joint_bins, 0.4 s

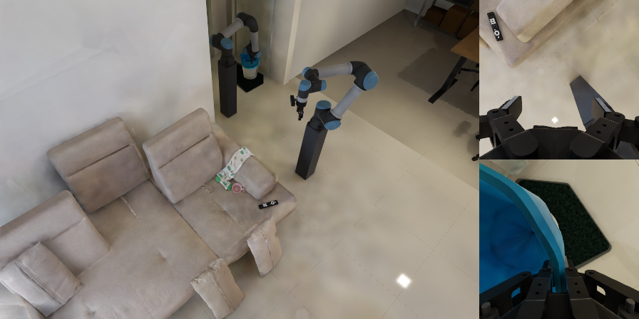R joints 7 -10 92 -175 -86 44, -572 -817 332, -6 -7 -100, 60 79 -10, 8. L joints -205 -117 116 -88 -90 17, 324 599 1023, -1 0 -100, -66 -75 0, 85. Camera 1811 1575 2677, -42 -46 -79, -74 67 1

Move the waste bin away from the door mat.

84 119 165 104 131 89 1 128 128 128 128 128 128 255
